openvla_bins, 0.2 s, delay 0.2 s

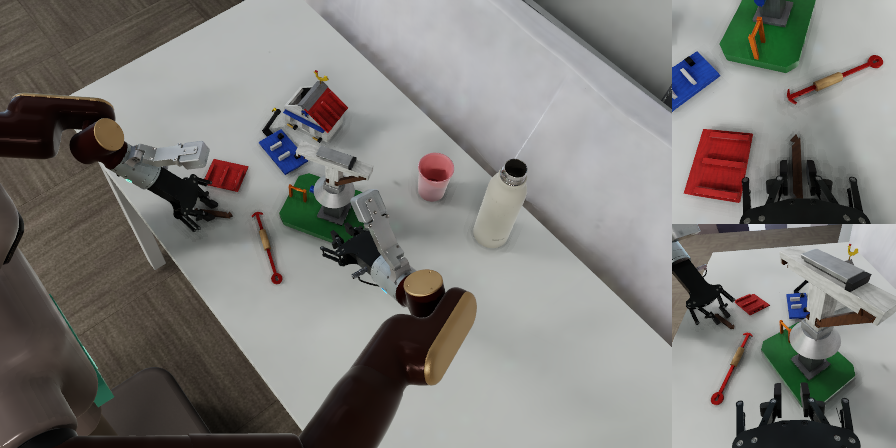R 13 17 1272, -49 -40 78, 84 -47 28, 22. L -245 -27 1394, 64 45 62, -14 87 -48, 22. Camera 1218, 0 -49 -87

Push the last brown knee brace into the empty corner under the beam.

128 128 128 128 128 128 89 128 128 128 129 128 129 0
